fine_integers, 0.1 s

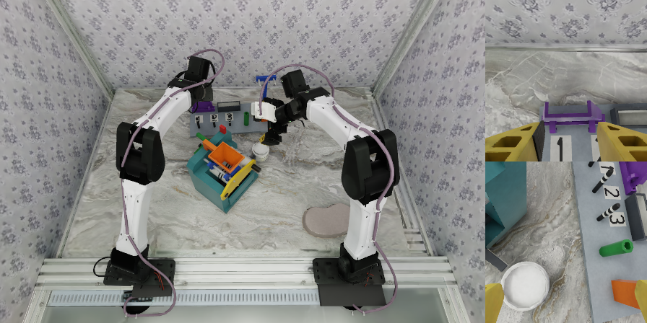R 441 -65 148, 24 59 -77, 96 -1 29, 92. L 605 160 141, 71 9 -70, 7 -100 -5, 36. Camera -112 -3 855, 50 1 -86, 0 -100 -1
44105,-6524,14806,-18563,-20236,-9295,9247,60525,16004,14138,-28285,-669,-11830,3640

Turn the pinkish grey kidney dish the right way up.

40905,-10085,13311,-18882,-20839,-7869,9259,58492,15542,17564,-28392,-429,-12529,3618
